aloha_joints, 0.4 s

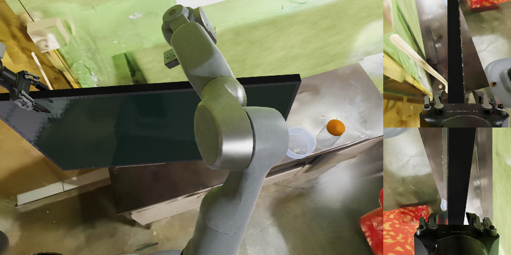R joints 86 75 -145 81 49 -18 -79, 469 -436 523, -9 -44 -89, 98 -19 0, 58. L joints 117 72 -63 -54 -78 4 85, 573 96 523, -8 -41 -91, -98 19 0, 61. Camera 4 -190 1286, 43 -12 -89, -27 -96 0
[2.039, 1.251, -1.102, -0.950, -1.362, 0.068, 1.488, 0.59, 1.496, 1.313, -2.527, 1.414, 0.861, -0.322, -1.382, 0.57]

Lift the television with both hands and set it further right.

[2.047, 1.249, -1.100, -0.960, -1.361, 0.065, 1.473, 0.59, 1.488, 1.310, -2.527, 1.427, 0.862, -0.335, -1.364, 0.58]
